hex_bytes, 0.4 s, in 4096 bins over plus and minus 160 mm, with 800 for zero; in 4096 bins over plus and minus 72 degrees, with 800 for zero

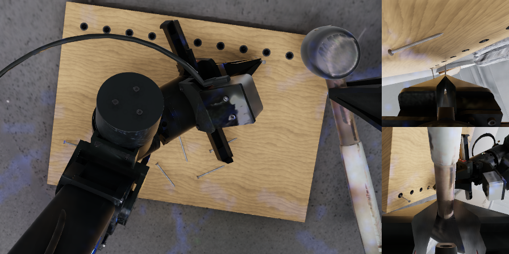R 133 588 -45, -87 49 5, -49 -86 -17, 20. L 40 653 -17, 78 47 42, -36 -22 91, 1. Camera 708, -4 99 -14, 100 5 0

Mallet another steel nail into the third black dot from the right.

7EE7FB7E77D98DE81CFFF81781185A80879B70EFFF
